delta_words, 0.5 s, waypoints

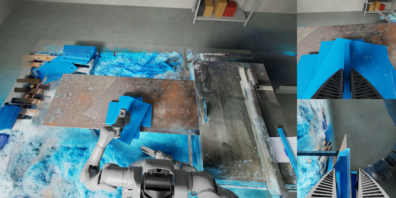R -21 1357 388, -88 11 47, -9 -99 6, 54. L -156 1327 681, 13 67 73, 99 -1 -17, 16. Camera 1459, 1 85 53, 100 -1 0

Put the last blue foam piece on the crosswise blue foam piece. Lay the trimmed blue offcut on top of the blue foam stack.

R right 9 up 3 near 3 tipaway 0 open 1 L right 1 down 11 tipaway 0 close 14
